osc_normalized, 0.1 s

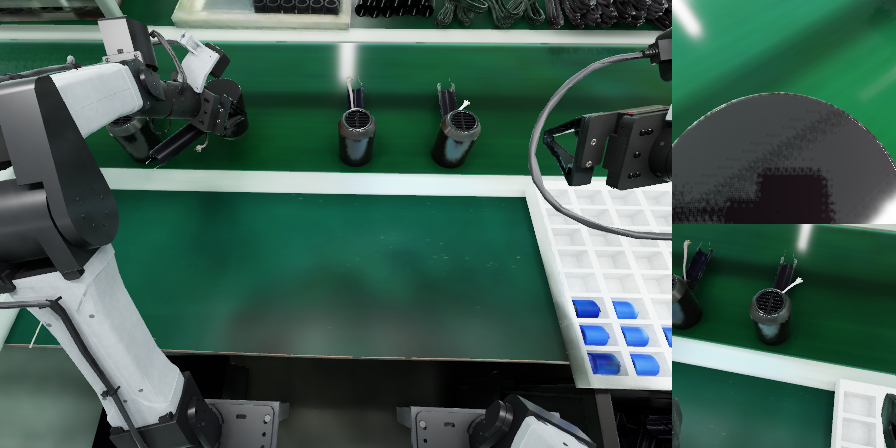R 322 -269 283, 77 17 -61, 21 -98 0, 98. L 546 243 97, 62 -40 -67, -56 -83 -2, 74. Camera 55 5 571, 45 3 -89, 3 -100 -1

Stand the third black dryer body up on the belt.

[0.000, 0.000, 0.000, 0.000, 0.000, 0.000, -1.00, -0.002, 0.001, -0.014, 0.000, 0.003, -0.016, 0.31]
